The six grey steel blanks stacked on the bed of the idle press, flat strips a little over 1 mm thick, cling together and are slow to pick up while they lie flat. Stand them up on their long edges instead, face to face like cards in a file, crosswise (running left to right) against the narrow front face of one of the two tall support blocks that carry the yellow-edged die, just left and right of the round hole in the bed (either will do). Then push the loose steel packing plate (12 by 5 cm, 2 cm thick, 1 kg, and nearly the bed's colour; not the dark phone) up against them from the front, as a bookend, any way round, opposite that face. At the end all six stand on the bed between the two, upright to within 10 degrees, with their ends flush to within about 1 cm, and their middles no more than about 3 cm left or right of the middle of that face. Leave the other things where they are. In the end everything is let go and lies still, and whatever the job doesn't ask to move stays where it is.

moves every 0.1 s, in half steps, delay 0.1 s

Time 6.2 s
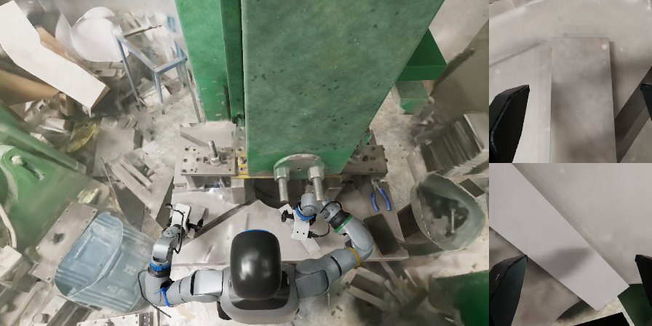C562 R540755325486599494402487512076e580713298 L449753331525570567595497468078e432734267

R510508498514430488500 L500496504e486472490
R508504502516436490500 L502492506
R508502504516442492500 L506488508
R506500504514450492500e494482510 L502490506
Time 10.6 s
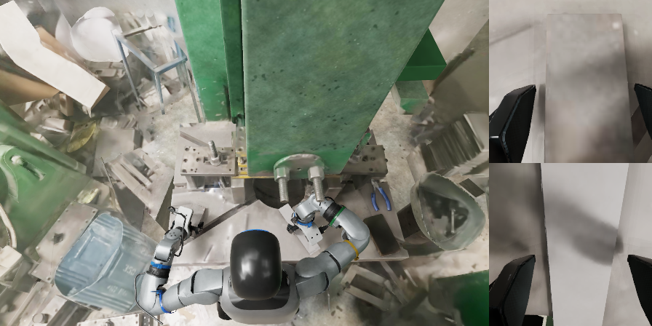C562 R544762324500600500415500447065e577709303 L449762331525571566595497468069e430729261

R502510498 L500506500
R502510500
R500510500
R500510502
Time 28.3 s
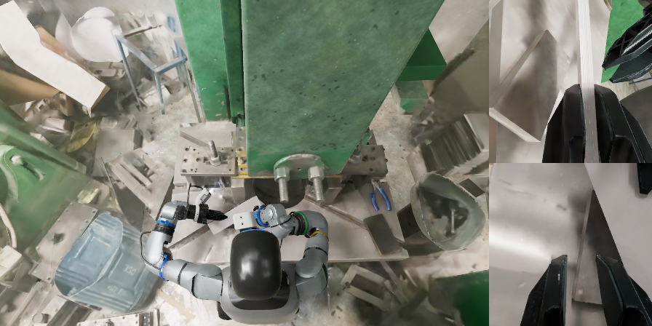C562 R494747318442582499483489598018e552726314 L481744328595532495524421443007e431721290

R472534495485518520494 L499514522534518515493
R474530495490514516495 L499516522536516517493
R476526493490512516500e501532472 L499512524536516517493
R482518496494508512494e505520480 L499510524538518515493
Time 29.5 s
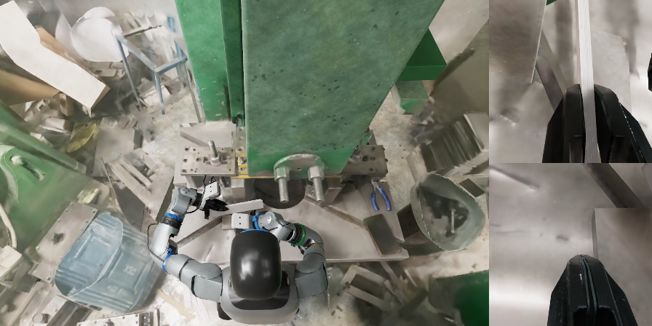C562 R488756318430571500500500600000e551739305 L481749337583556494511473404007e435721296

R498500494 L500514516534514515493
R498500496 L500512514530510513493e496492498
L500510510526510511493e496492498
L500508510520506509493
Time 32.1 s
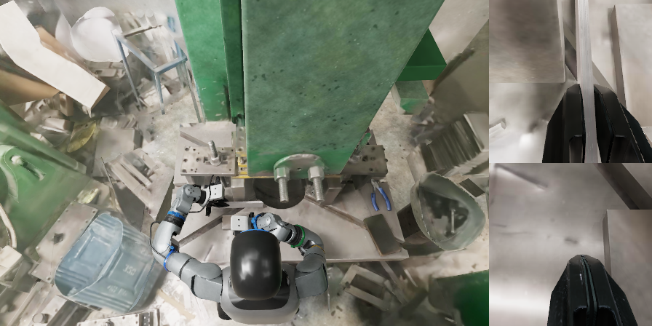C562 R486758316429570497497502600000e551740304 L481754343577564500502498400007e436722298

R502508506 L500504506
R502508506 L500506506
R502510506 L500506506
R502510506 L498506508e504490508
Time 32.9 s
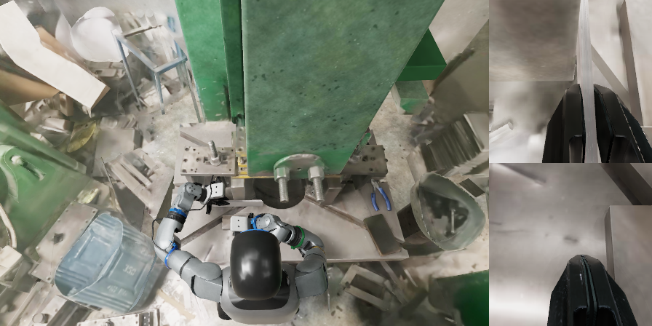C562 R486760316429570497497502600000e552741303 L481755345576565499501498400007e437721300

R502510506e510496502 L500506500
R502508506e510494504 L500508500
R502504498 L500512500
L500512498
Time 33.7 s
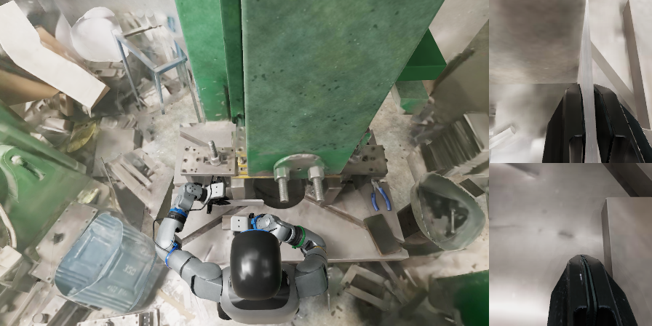C562 R486762317429571498499501600000e553740303 L482756345577564500500499400007e438722300

L496520496
L496522496
L496524496494498502493
L500500500500500500493
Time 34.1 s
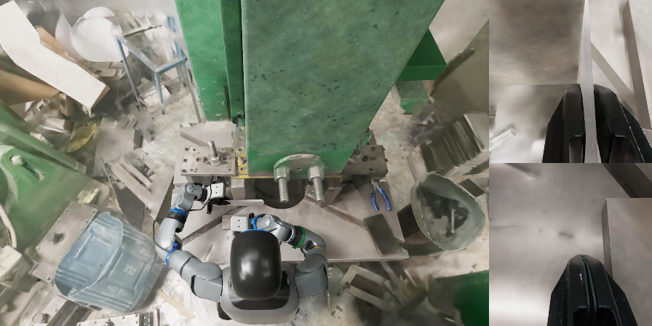C562 R486762317429571498499501600000e553740303 L482756345577563500499500400007e438722300

hold
hold
L498504500
L498504500
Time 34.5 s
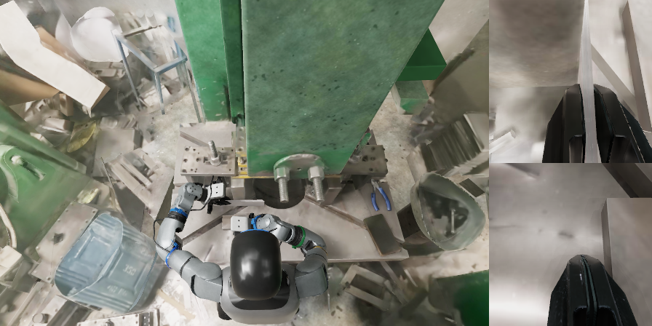C562 R486762317429571499499501600000e553740303 L482756345578563499499500400007e438722300

R500500504 L498504500
R500502506 L498504500
R500502508 L498504500498498502493
R502504510 L498504500
R502502508 L498504500496498502493
R502502508498498498500 L498504500
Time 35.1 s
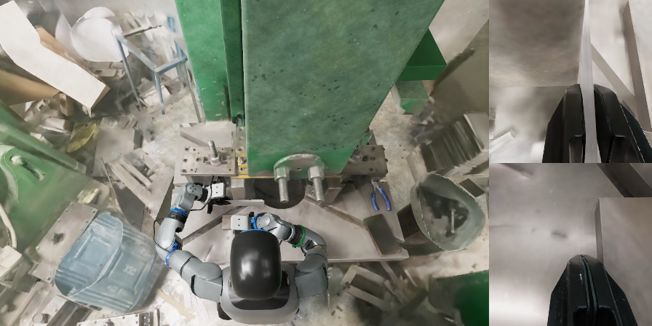C562 R486762318429571499499500600000e553740303 L482756345577563500499500400007e438722300

R502502510 L498504500496496500493
R502502514 L498504500
R502502516 L498504500496496502493
R504504516 L498504500496496502493
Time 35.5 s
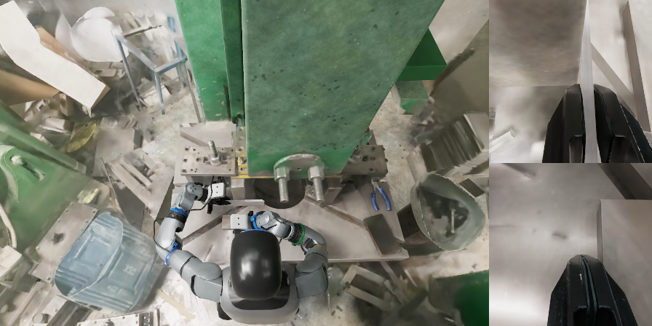C562 R486762318429571496496502600000e553739304 L482756345577564499500499400007e438722300

R504504518 L498506500
R505504520 L498504500
R505504522502506498500 L498504500
R505504522502506498500 L498504500
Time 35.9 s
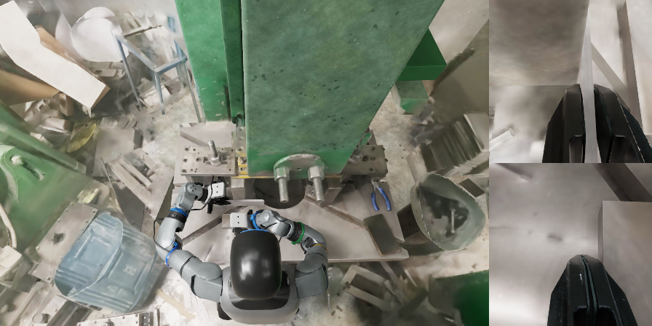C562 R486762319429570495495502600000e553738305 L482756345577564499501498400007e438722301

R505504522502506498500 L498504500
R507504522502506498500 L498504500
R507504522502506498500 L498504500
R507504524502506496500 L498504500
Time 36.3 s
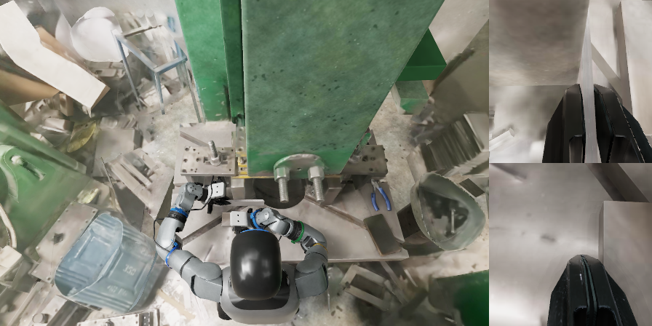C562 R485762321429570495495502600000e553738305 L482756345577564499501498400007e438722301

R507504524502506496500 L498504500
R507506524502506496500 L498504500
R507506522502506498500 L498504500e498490502
R507504524502506498500 L498504500e498490502
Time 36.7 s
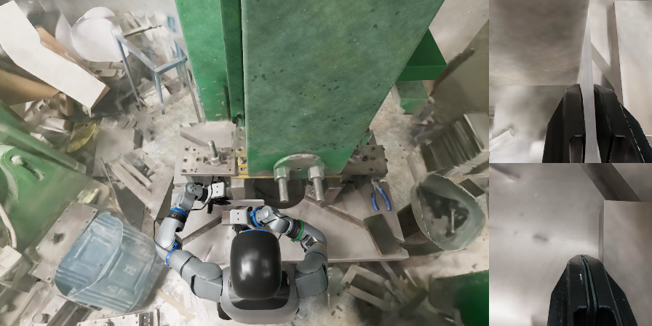C562 R485762322429570495494502600000e553737306 L482756345577564499501498400007e438722301

R507504524502506498500 L498504500
R509504526502508496500 L500504500
R509504524502508496500 L500504500
R509504524502508496500
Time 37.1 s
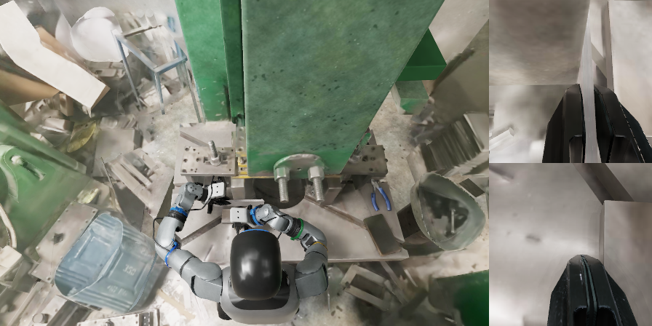C562 R485762324429570494494502600000e553736306 L482756345577564499501498400007e438721301

R507506524502506498500
R507506526502506498500
R507504526502506498500
R509504524502506496500 L500504500
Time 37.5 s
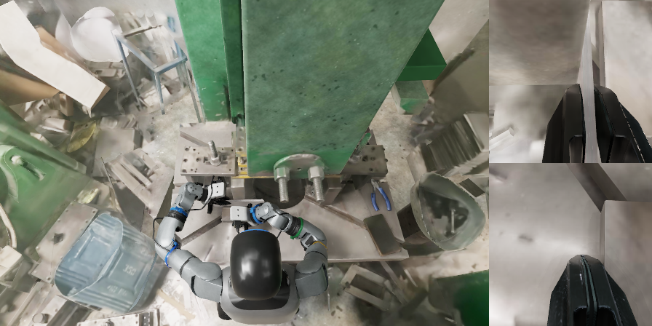C562 R485762325429570494494503600000e553736307 L482756345577564499501498400007e438721301

R509504524502508496500
R509504524502508496500
R509504526502508496500
R509506526502506496500
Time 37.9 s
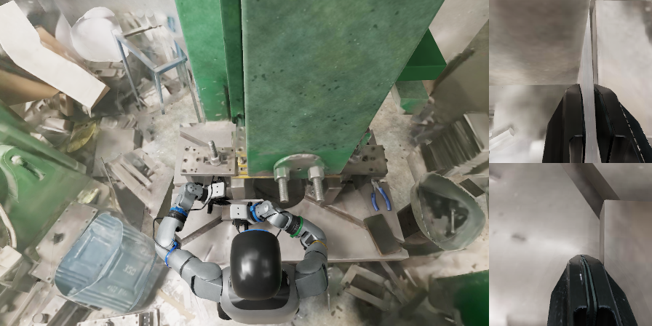C562 R485762327429570494495503600000e553735308 L482756345577564499501498400007e438721301

R509506524504506498500
R509506524504506498500
R509506524504506496500
R509506526504508496500
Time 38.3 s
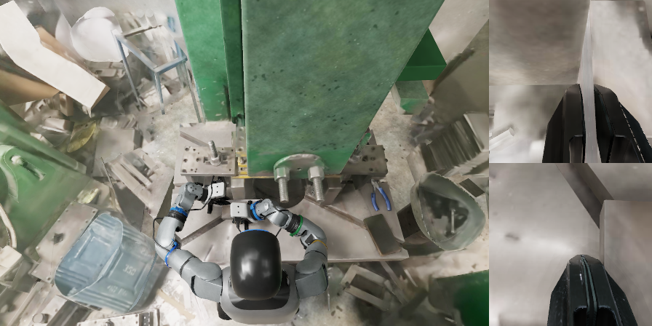C562 R485762328429570493494503600000e552735308 L482756345577564499501498400007e438721301

R509506528504508496500
R509506528504508496500
R509506530504508496500
R500500500500500500500 L500500500
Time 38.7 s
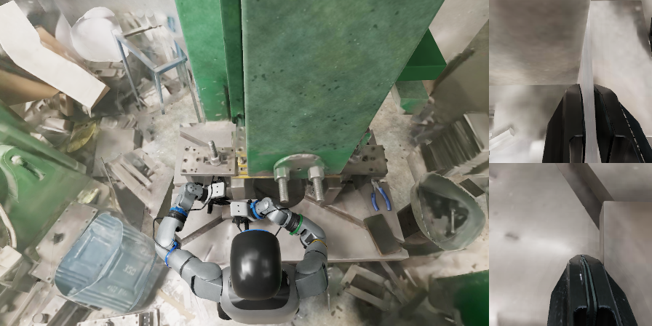C562 R485762328429569491492505600000e552734309 L482756345577564499501498400007e438721301

hold
hold
R502502504
R502502504
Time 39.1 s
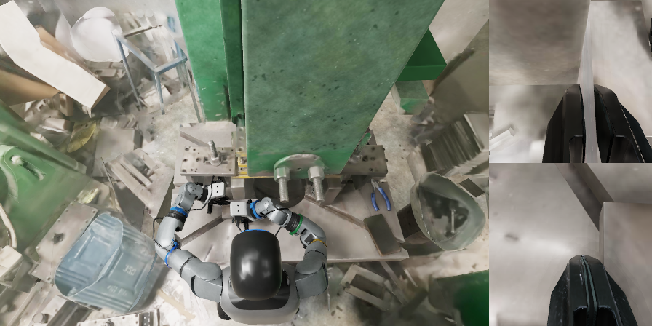C562 R485762328428569491492504600000e552734309 L482756345577564499501498400007e438721301

R502502504
R502502504 L500500500500500500514
L500498498500500500510
L500496498502502500516
L504490494502504498509
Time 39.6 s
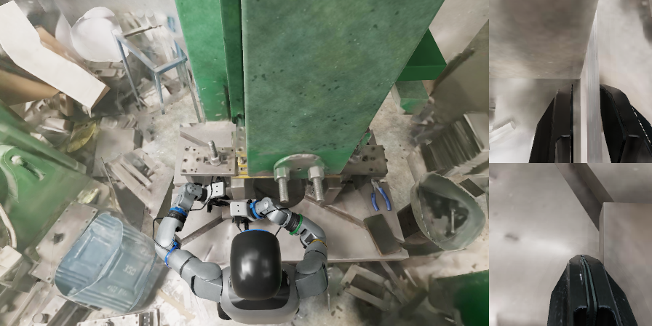C562 R485762328428569491492504600000e552734309 L481757346576565501503497400019e438721301

R504496494 L490488496500504498506
R506492486 L472484495
R519472478 L442478496
R525452473 L422472500
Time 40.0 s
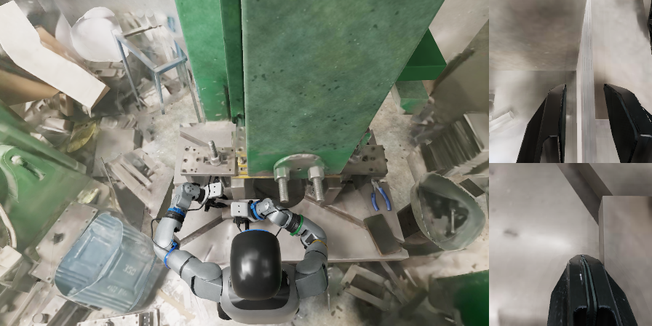C562 R487762328430571494495504600000e553734308 L478756345576566500502497400026e437720300

R539438475496494504514 L420472486502502496508
R549432481496494504514 L423472470502502496508
R548440489498494504529 L443474454502502498515
R538448491498492504520 L469478447502502496512
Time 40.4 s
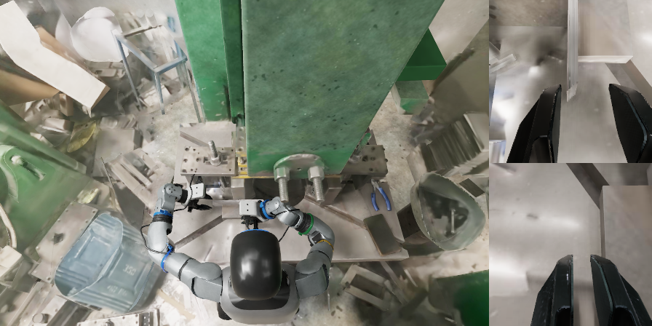C562 R495753327430571494496504600017e559731308 L463752342575566501503497400035e433717296

R526464493498492504519 L489482454502506496512
R520472495498494504510 L495482466504504496507
R508480492500494504506 L500486484504504496500
R502488492 L502490492
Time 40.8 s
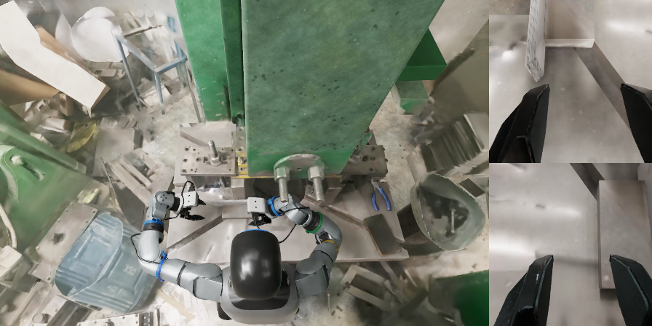C562 R500748327429570493495504600040e564728308 L459750334576566499502497400050e429714289

R498492492 L504494500
R498494492 L502494500
R498494492 L502496500
R498496492 L502496500
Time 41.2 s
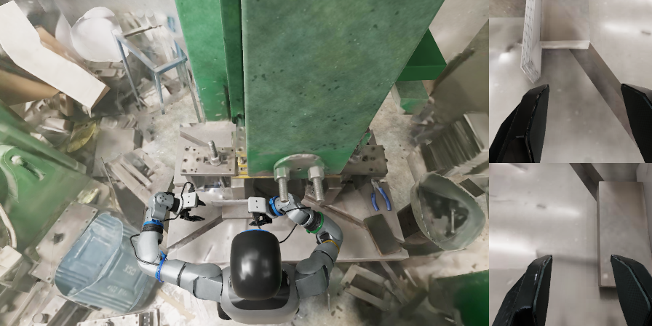C562 R501747327429570493494504600041e564727308 L460750334576565499501497400050e429714288

R498496494
R498498498
hold
hold
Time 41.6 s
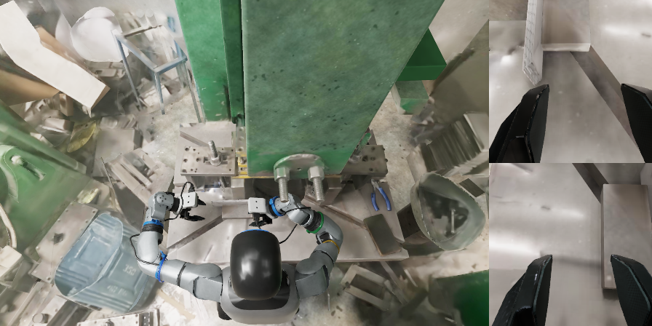C562 R500747326429570492493504600041e564727308 L460749334576564500501498400050e429714288

hold
hold
hold
hold
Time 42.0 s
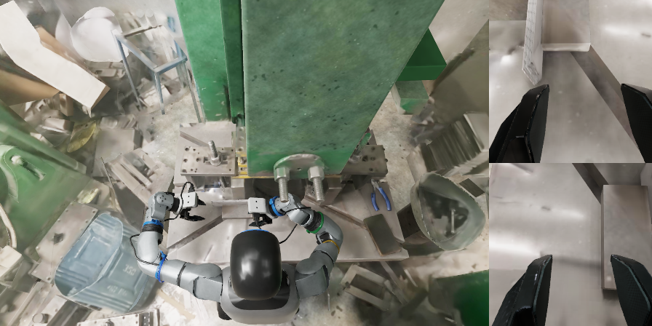C562 R500747326429569492493504600041e564727308 L460749334576564500501498400050e429714288

hold
hold
hold
hold
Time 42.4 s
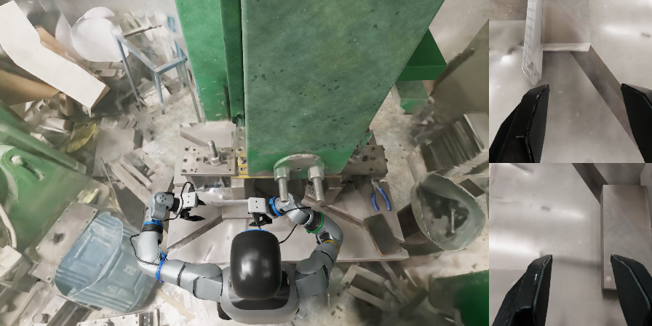C562 R500747326429569492493504600041e564727308 L460749334576564499501498400050e429714288

hold
hold
hold
hold
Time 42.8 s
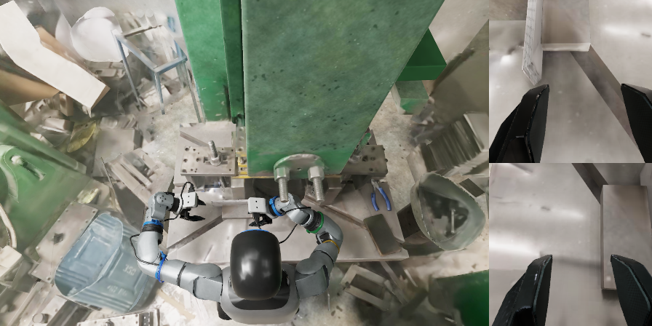C562 R500747326429569492493504600041e564727308 L460749334576564499501498400050e429714288

done
